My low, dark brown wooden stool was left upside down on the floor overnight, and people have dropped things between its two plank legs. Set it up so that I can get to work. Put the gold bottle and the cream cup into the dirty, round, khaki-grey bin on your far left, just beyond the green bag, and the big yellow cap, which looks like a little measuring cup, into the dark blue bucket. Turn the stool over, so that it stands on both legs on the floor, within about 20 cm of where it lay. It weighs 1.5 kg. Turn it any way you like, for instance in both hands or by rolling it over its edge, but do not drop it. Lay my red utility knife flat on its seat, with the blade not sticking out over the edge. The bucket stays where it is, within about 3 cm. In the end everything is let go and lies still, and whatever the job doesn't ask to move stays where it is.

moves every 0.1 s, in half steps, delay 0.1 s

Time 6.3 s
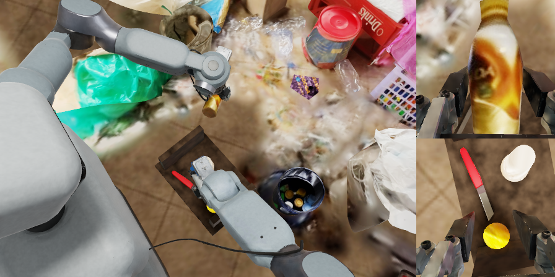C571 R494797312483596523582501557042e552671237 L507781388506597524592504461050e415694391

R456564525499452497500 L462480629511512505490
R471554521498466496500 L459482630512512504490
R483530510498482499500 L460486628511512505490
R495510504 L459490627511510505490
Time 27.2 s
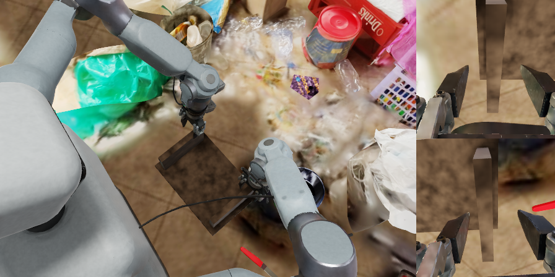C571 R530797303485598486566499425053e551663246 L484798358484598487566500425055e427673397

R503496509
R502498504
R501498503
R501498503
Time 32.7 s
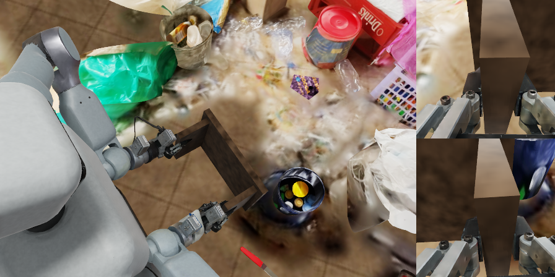C571 R521802296569555547556501417022e526718205 L483801354570554547556500417022e393709382

R457544461490504515500 L449544465489500516500
R462540464490502515500 L454542468489500516500e467508485
R470532472492502512500e471510468 L464536475491500513500e465508483
R478528475493502507500e466512465 L469530478492500509500
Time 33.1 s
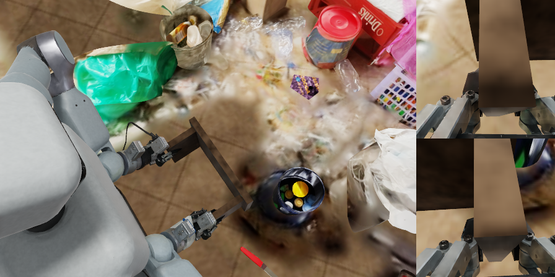C571 R512810290563565543556501417022e520721198 L475809348564564543556501417022e389710380

R490518483497502505533 L482518488495500504534
R501506491499502502533 L493506495498500503534
R507500497498502499524 L501502496499500502525
R503498499500500500508 L503498495498500499508
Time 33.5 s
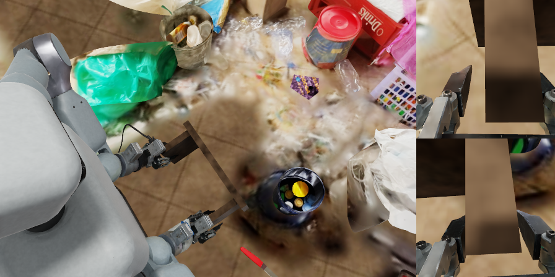C571 R509813287561568541556500417050e516722194 L471813346561567542556501417051e387711379

L505498493
L505500493
L502500494
L501500496
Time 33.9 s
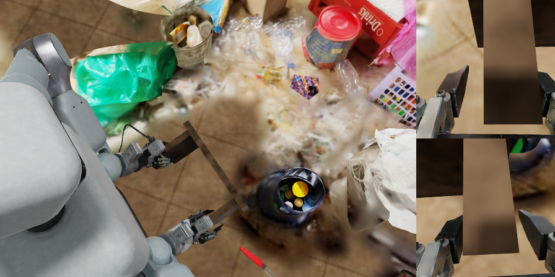C571 R509813287561568541556500417055e516721194 L471812346561567542556500417055e387710379

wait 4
R501480503498498513500 L500478500487502508500
R501458503495498525500 L502458501475504515500
R505420513495494543500 L515418510465506519500
R499402519495492557500e553402437 L515400503453506526500
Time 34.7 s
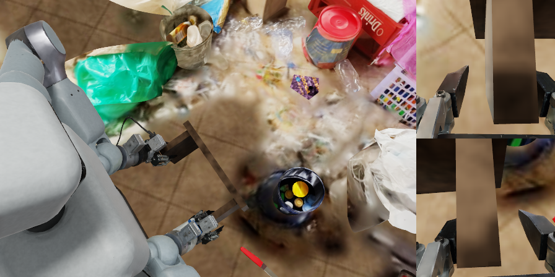C571 R509809286549578538556505417055e521715190 L469809345554578531555495417055e384701384

R512376525496490558500e546386432 L526374508449510525500
R508368527499486562500 L530366506445514523500
R521404536514464522500 L544404518476534496500
R532448542530446484500 L550448522507554466500
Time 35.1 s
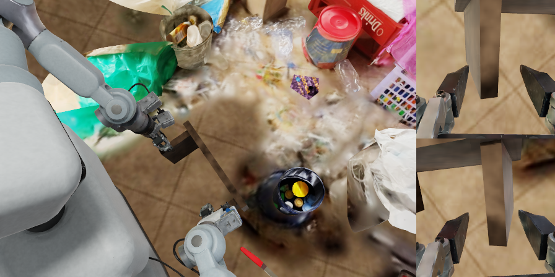C571 R511785291509590543563528427055e530692177 L475785346543590492543472414055e374675391

R503488517526440479500 L520488506512558465500
R510492514529442476500 L516494509511556466500
R511496515529442476500 L518496510511554466500
R511498515529442476500 L520496514511554464500
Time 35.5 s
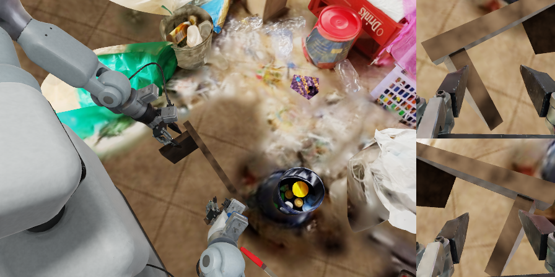C571 R512782296501578562589527464055e529683170 L480781344558578478499473404055e369669390

R519496515529444476500e494490488 L520496516513556463500
R520498514527444475500e497500498 L522496520513556463500e507522500
R522498518530446474500 L528494516513556463500e516532501
R520496521530444474500 L528496519513554463500
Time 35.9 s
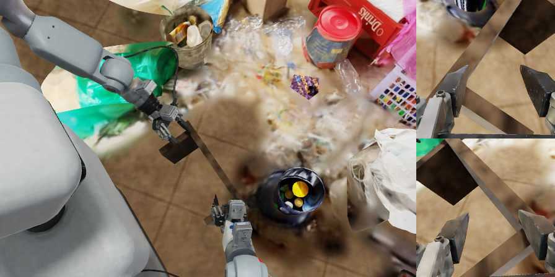C571 R513779301484563576599512511055e529681169 L485778344564563456452488413055e370671390

R521496519526448477500 L525496517512550465500
R522498518525452478500 L527494521511546466500
R519500515521462483500 L521496519511538474500
R518500512515472486500 L521498519509528480500
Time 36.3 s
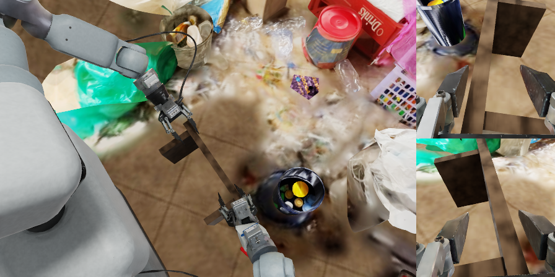C571 R515777305463551578587490548055e532684174 L489776344558551436423509437055e376678391

R513502506507486493500 L513500513505512489500
R507502505 L506502512
L500500507
L498500506
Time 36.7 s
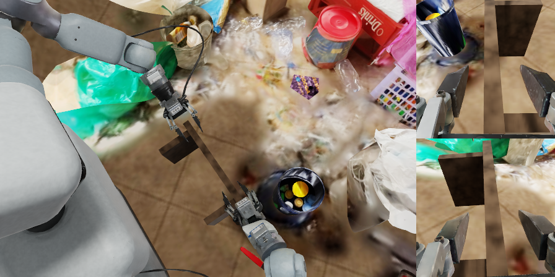C571 R517777306459549577582483555055e534686178 L491776345556549433418517445055e380681392

L499502504
hold
hold
hold
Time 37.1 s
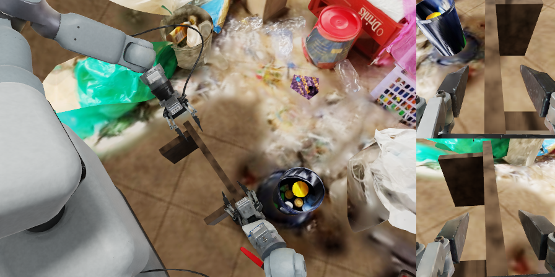C571 R517777307458549577582483555055e534686178 L491776346556549433419517444055e380681392

hold
R495518511 L510518492
R492536522 L520534485
R491544528 L521544476
R495544525 L519546479
R495544525 L520546482
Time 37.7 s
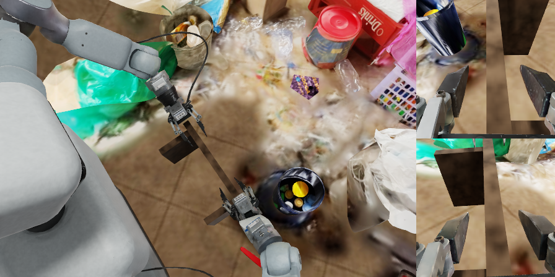C571 R515783311458549577582484555055e535691183 L495782343556549433419518445055e384686392

R495546525 L521546480
R498528513498500499460 L511528488499500502460
R503510502498500499460 L501510496499500502460
R506502499500500500460 L499502502500500500460
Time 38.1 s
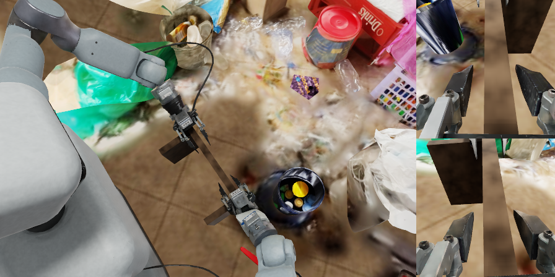C571 R514790315458549576582484555035e535696188 L498789340556549433419517444036e389691391

R506500499500500500474 L500500500500500500474
R504502498499500497479 L500500500500500500479
R504502498499500497479 L500500500500500500479
R501502498500500500479 L500500500500500500479
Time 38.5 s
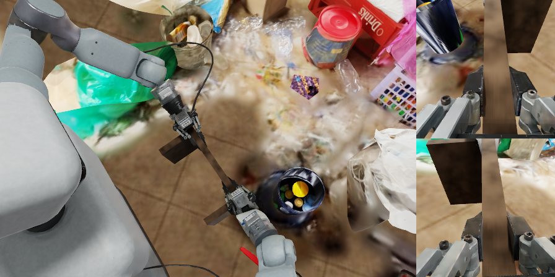C571 R514790315458549576582484555022e535696188 L498789340556549433419517445022e389691391

R503500499
R504502498
R501502498
R501500498
R497482493502500494490 L495482497503500495490
R492464490505500489490 L491464492507500490490
R486448485511500484490 L486448485511500484490
R484444481516500480490 L482442483515500479490
